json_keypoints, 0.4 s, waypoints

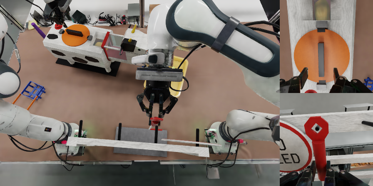R -12 -29 577, -90 8 -44, 10 99 -2, 20. L 583 441 434, 0 0 -100, -97 25 0, 51. Camera -85 10 1040, 35 2 -94, 0 -100 -2
{"right": {"points": [95.8, -38.1, 629.8, -13.7, -48.7, 577.7, -9.7, -8.5, 576.7]}, "left": {"points": [582.6, 441.2, 553.9, 548.8, 450.3, 433.8, 617.4, 432.5, 434.1]}}

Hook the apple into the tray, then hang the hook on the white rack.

{"right": {"points": [85.5, -38.9, 625.6, -23.2, -39.6, 573.6, -21.2, -19.7, 573.1]}, "left": {"points": [582.7, 441.2, 553.9, 548.9, 450.1, 433.8, 617.2, 432.5, 434.0]}}
